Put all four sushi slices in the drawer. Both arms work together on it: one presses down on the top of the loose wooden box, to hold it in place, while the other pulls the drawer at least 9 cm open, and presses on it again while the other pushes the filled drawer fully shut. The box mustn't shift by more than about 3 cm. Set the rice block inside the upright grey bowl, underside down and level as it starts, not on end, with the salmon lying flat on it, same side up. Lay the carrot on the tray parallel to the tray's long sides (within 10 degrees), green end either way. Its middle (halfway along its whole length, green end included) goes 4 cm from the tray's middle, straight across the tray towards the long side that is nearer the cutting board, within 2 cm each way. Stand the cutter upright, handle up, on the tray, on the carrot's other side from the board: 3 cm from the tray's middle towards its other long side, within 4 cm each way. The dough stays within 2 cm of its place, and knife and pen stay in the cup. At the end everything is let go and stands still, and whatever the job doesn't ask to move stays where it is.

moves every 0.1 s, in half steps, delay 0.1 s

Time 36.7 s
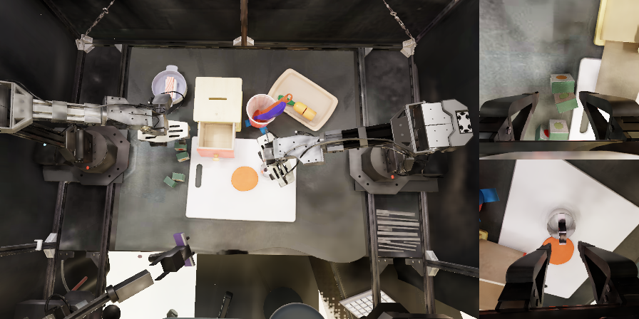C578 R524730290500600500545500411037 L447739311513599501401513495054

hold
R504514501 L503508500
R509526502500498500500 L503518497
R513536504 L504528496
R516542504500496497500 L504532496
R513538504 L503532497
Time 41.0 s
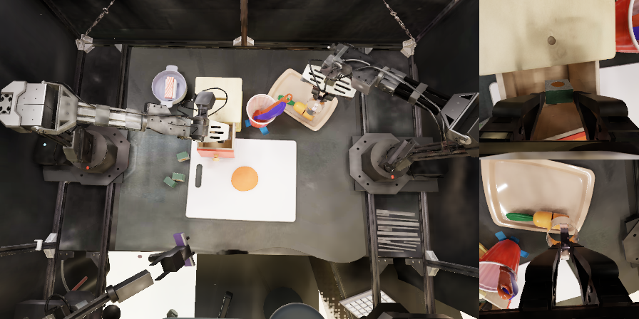C578 R560720344501600499592499461011 L483736316534592518406532513036

R487512580501482501491 L507508504
R486510557503488503491 L504498504
R486518542503490503491 L504494504
R485522535503492503491 L504494504
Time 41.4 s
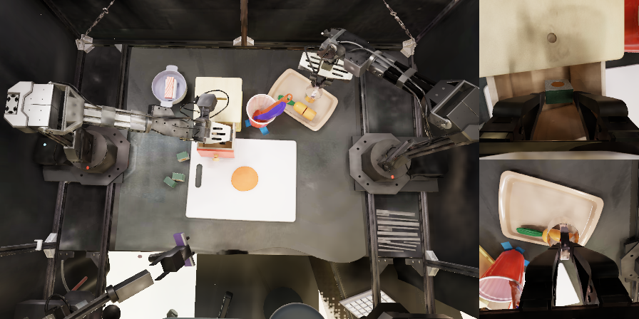C578 R560723355501600498595498470011 L484739316534592518406532512036

R487526532503492503491 L504494504
R487520529503494503491 L504494504
R488508522503496503491 L504494501
R491508513 L503494503
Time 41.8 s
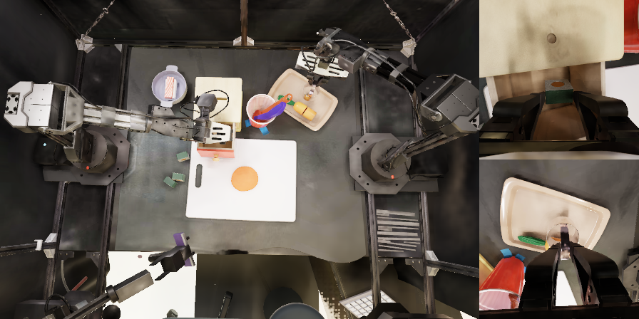C578 R559728359501600498596498473011 L484739316534592518406532512036

R491506510 L503494503
R492510506 L503496503
R494514503 L503496500
R497516500 L503496500
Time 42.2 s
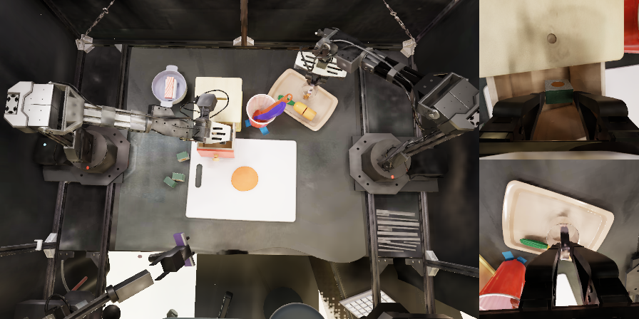C578 R558730360500600499596499473011 L484739316534592518406532512036

R496516499
R494510500 L503496500
R494506500 L501498501
R494500500 L503496500
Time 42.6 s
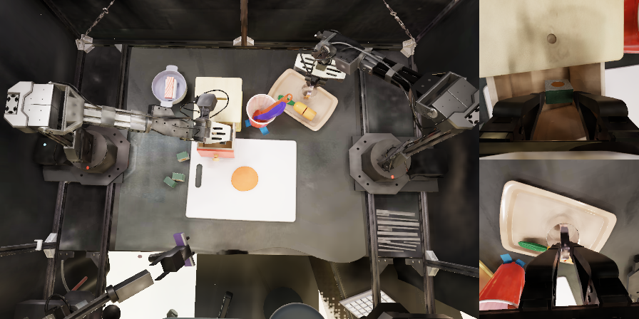C578 R558732360500600499596499473011 L484739316534592518406532512036

R496500499 L501498501
hold
R496500502
R496500502
R496500502
R497498500
R497496500
R497496500
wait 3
R502506504 L499500499500500500514
R505514507 L500498500499500499508
R507520507 L499500499500500500506
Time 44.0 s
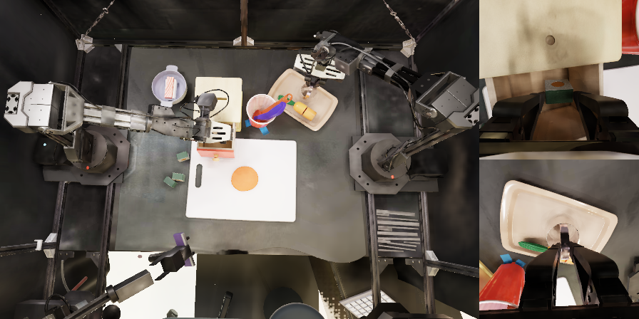C578 R558733360500600499597500474011 L485738316534592518406533512041

R509526505 L500498500
R510524504 L497474494
R509520502 L494450489
R510514501 L484432482499506501500
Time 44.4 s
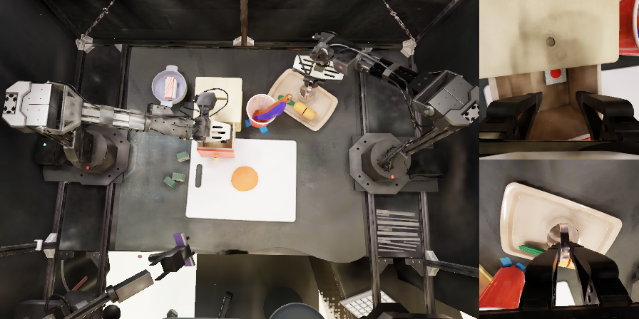C578 R557736361499600500597501475011 L484736317534592519406533511044

R510510501 L476426478500512503500
R511508499 L475434477500512503500
R511506499 L468438473500522506500
R508506500 L456442471500532508500
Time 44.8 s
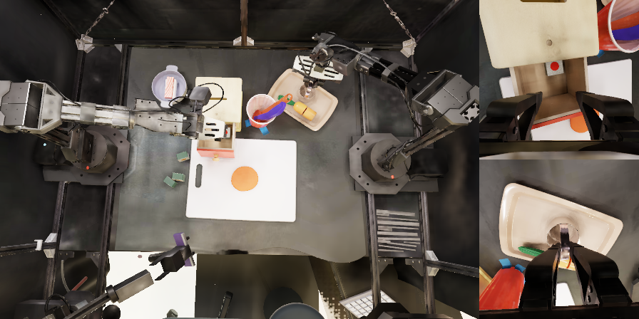C578 R557736361499600500597501475011 L480724314534592517406531516044

R508506500 L468458476499524507500
R508504500 L467478480500526508500
R506504500 L461494478503534511500
R506504500500500500520 L456506477505540513500
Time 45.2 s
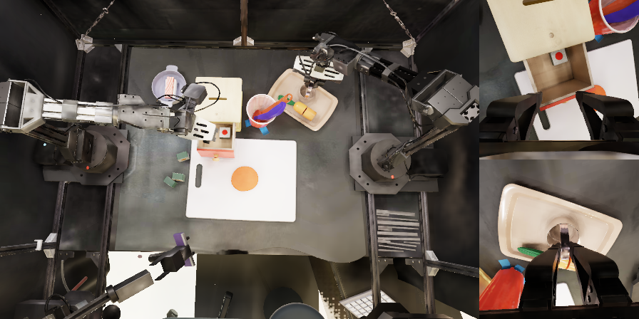C578 R558736361499600500597500474011 L474716312532594512409527532044

R506502500500500500520 L455520475503542514500
R503502500500500500515 L455526475505542515500
R496496502 L456528477505542515500
R493466502 L458526478506540514500
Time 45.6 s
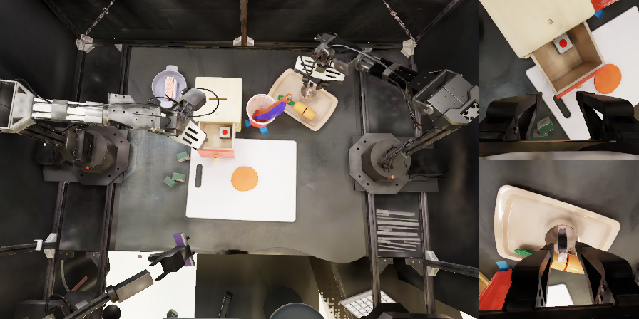C578 R559737361500600499597500474029 L467717309529595508419520555044

R492438503 L459524479505536513500
R490430508 L468522482503528511500
R493420505 L468526482505528510500
R497412500 L465528482506532511500
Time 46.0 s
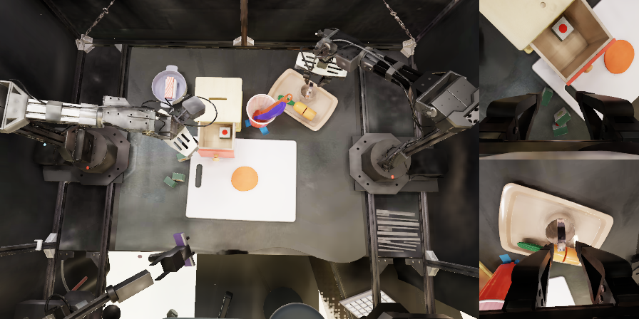C578 R559730360501600498597499474029 L462719306525597505431514571044

R497426500 L471526484505526510500
R494454503 L471542484508530510500
R494474503 L467558483509534511500
R495482506 L475550486506526508500
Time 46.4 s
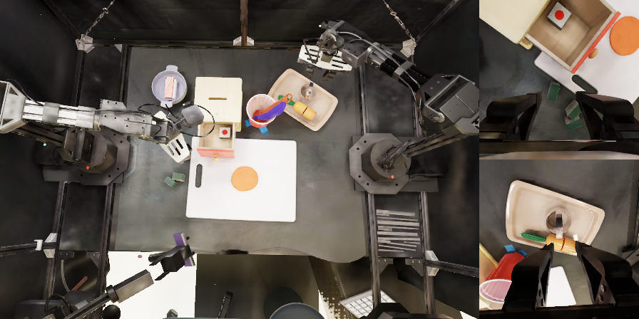C578 R559722360501600498597499474029 L457723305522597505444508583044

R493484505 L478548488505522507500
R492484506 L480552490505520507500
R493484505 L480554490505520507500
R496490502 L484548491505516507500
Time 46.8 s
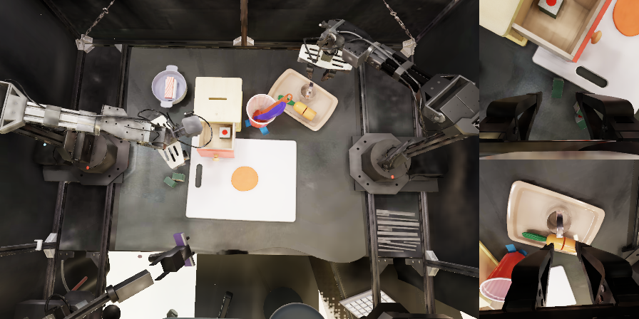C578 R559721360500600499597499474029 L454729303522597505456505590044

R499494501 L484544494505512507500
R499496501 L484540494503512508500
L484536494503512508500
L486536495503510508500
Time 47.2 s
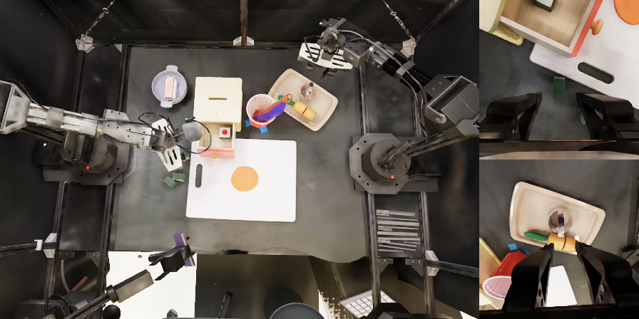C578 R559720361500600499597500474029 L453733303522597506462503592044

L484536494502510507500
L486536495502510507500
L486532495502508507500
L487528496502506507500
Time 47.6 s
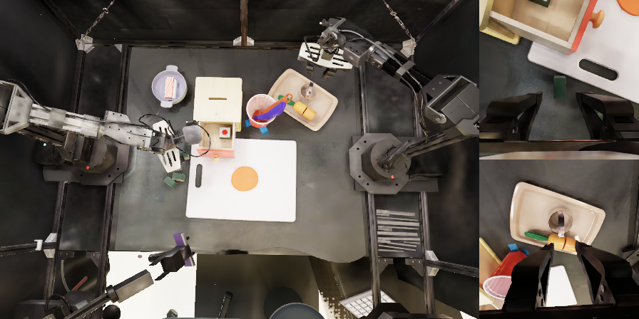C578 R559719361500600500597500474029 L452736303522597506466502594044

L488522495502504507500
L488520495502504507500
L488518495500502506500
L488518495499502507500
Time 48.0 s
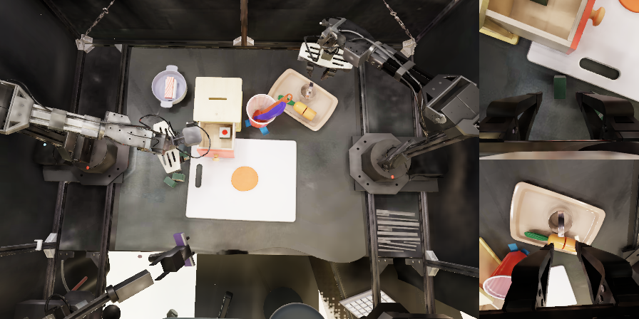C578 R559719361500600500597500474029 L452737303522597506468501595044

L488518495500502506500
L493514496
L496508499
L499504499
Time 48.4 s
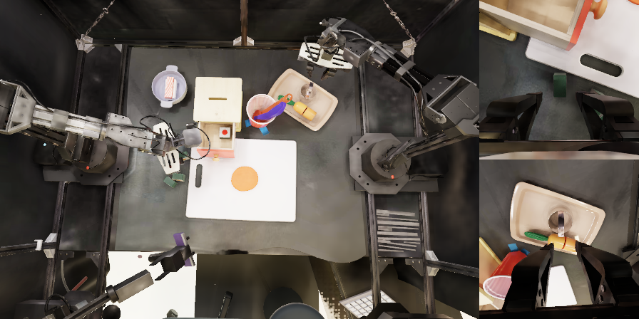C578 R559719361500600500597500474029 L451739302520598506469500595044

hold
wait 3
L500508503
L499520507
L500528508501498501500
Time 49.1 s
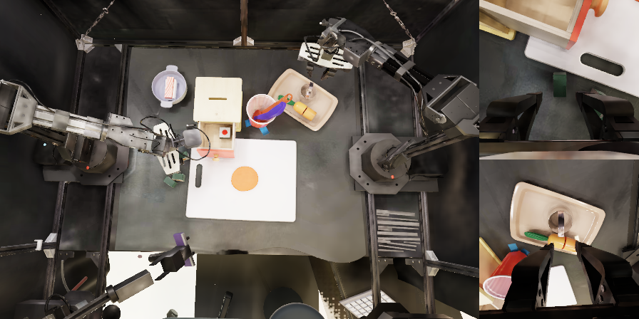C578 R559719361500600500597500474029 L451740302519598506469500595044

L499532510
L502530510
L500528508
L502520507
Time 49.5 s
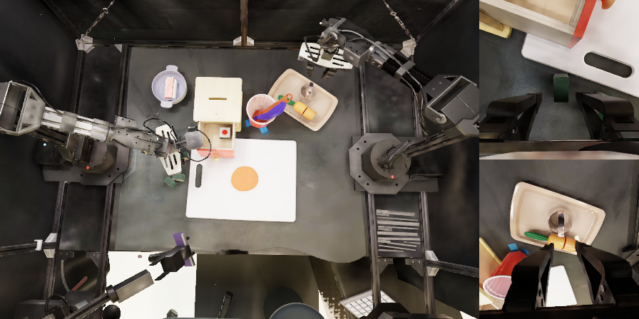C578 R559719361500600500597500474029 L451746303519598507470499595044

L500514506
L500508506
L499504507
L499500507500498500460
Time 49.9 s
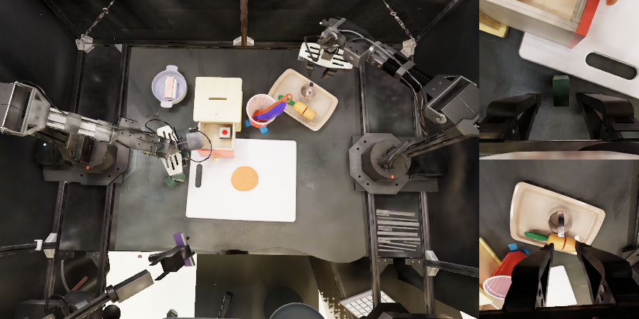C578 R559719361500600500597500474029 L451748303519598507470499595044

L499500507500498500460
L500500506500498500471
L500498506500498500481
L499498504500498500481
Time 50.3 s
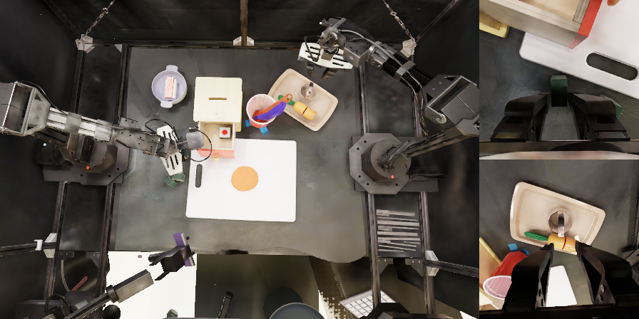C578 R559719361500600500597500474029 L451748303519598507469499595020

L499498504500498500481
L500474500
L503448497
L505412491
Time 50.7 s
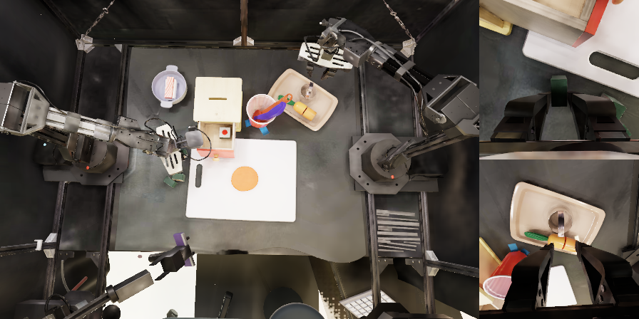C578 R559719361500600500597500474029 L450747304517598507468499595020

L505390488
L511380491500492494490
L517378494501484496490
L528400499504472496490
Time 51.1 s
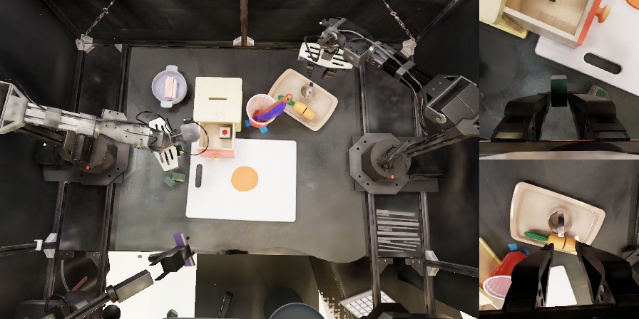C578 R559719361500600500597500474029 L450730304516598508463498593020

L534420504507466495490
L541446508507464495490
L544468511508462497490
L546482512508462500490
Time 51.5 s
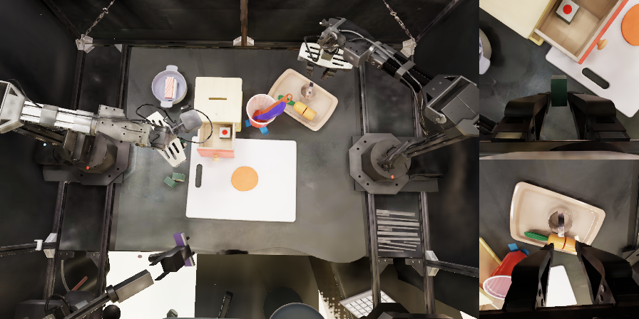C578 R559719361500600500597500474029 L455718306515598515443496582020

L547486511508462500490
L547486511508462500490
L547484513508462500490
L546484515508462500490
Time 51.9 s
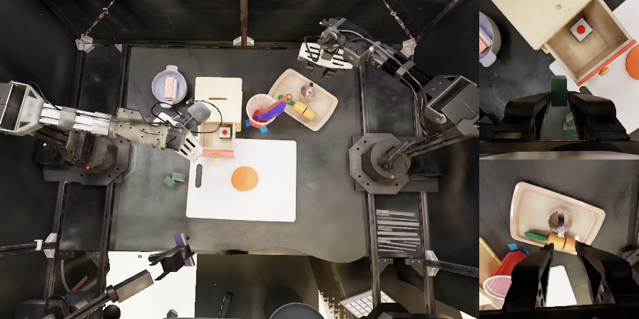C578 R559719361500600500597500474029 L461717308509597523424491564020

L545484516508462500490
L545486519508460500490
L545488522507458501490
L542506525507458501490
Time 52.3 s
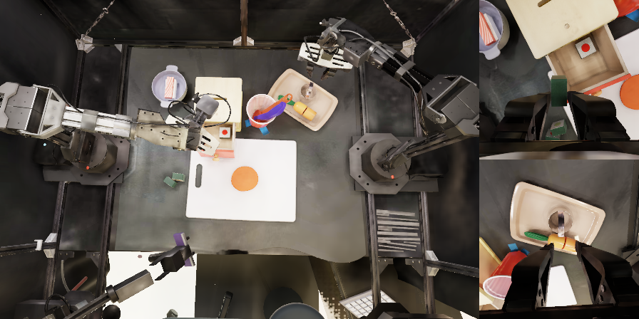C578 R559719361500600500597500474029 L468717311500596529410487543020

L540522528507460501490
L535538529507460501490
L535546532506460503490
L531552531504464501490
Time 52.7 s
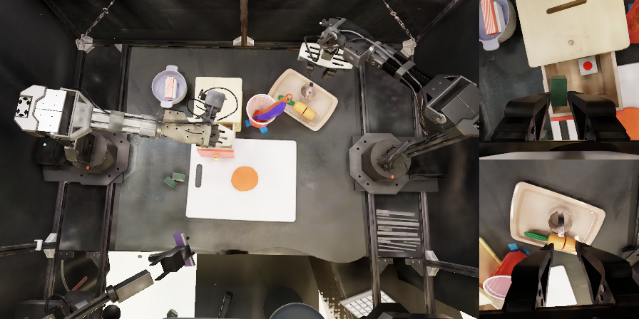C578 R559719361500600500597500474029 L474723316490594531403484518020

L527552527504470501490
L521532516504482498490
L510526509503490497490
L506524508501496496490
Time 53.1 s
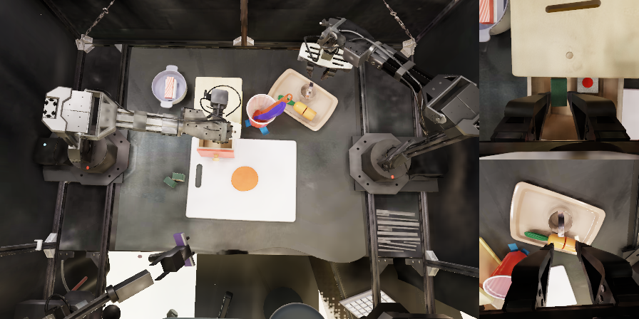C578 R559719361500600500597500474029 L476733320482594531402481501020

L502526510
L498524509503498497490
L497512506
L499508504
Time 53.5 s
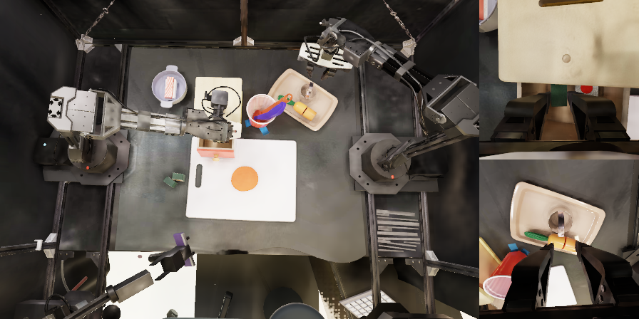C578 R559719361500600500597500474029 L477738322483594530402482499020

L500508503
L499510504
L499512504
L499510504
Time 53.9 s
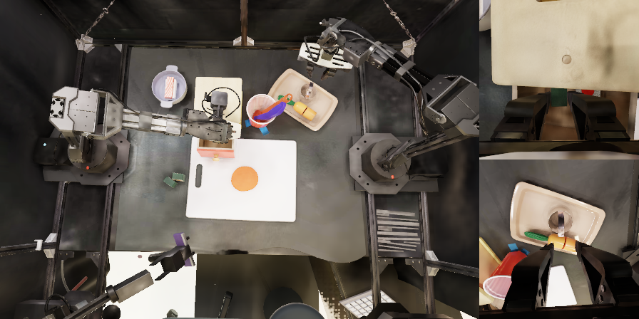C578 R559719361500600500597500474029 L476741322483594531402483499020

L499508504
hold
hold
L500494500
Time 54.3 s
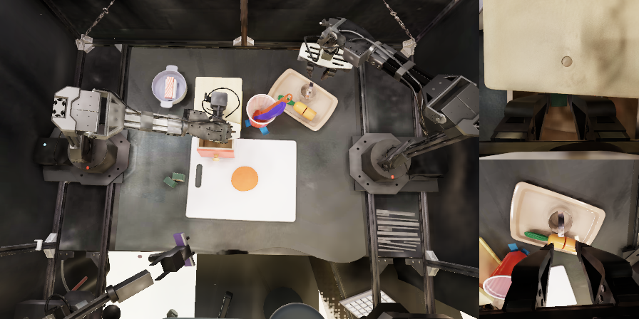C578 R559719361500600500597500474029 L476743323483594531402483499020

L501494499
L501494499
L501494499
L501494499
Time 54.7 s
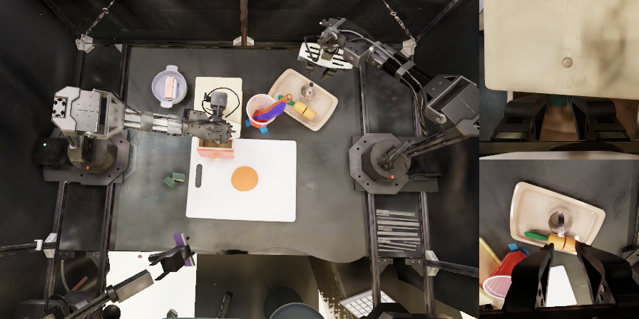C578 R559719361500600500597500474029 L476743323483594531402483499020

L503496497
L501496499
L501496499
L501496499
hold
L501496499
L501496499500500500514
L501496499500500500509
L501498499500500500507
hold
L509472490
